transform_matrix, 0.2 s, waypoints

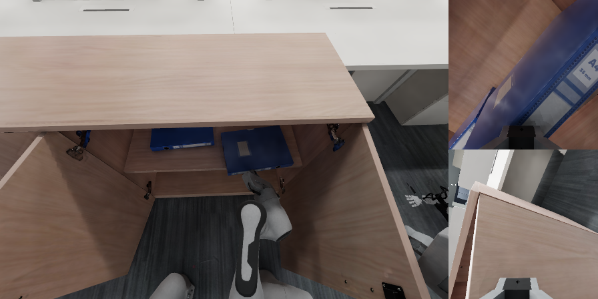R 224 -415 837, 82 29 -49, -37 -39 -85, 0. L 499 -163 507, 94 23 -24, -3 -65 -76, 0. Camera 221 -11 1248, 48 -3 -88, -4 -100 1
right matrix: 0.434 -0.369 0.822 0.224 -0.876 -0.386 0.289 -0.415 0.211 -0.845 -0.491 0.837; gripper: 0.000
left matrix: 0.334 -0.030 0.942 0.499 -0.720 -0.653 0.235 -0.163 0.608 -0.757 -0.240 0.507; gripper: 0.000

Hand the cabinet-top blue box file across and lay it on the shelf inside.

right matrix: 0.434 -0.369 0.822 0.224 -0.876 -0.386 0.290 -0.415 0.210 -0.845 -0.491 0.837
left matrix: 0.383 -0.024 0.923 0.513 -0.615 -0.753 0.236 -0.166 0.690 -0.658 -0.303 0.506
